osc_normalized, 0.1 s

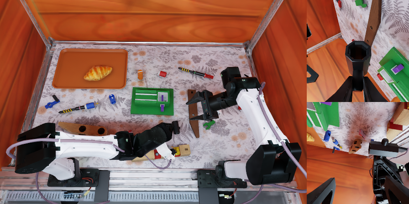R 219 -159 215, -2 76 -65, -97 -17 -18, 61. L 172 -82 164, 62 -62 -49, -4 60 -80, 11. Camera -146 5 957, 48 -2 -88, 0 -100 3

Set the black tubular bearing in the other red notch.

[0.015, -0.017, -0.001, -0.025, -0.096, 0.050, -0.32, -0.033, 0.018, -0.016, 0.100, 0.024, -0.006, 1.00]
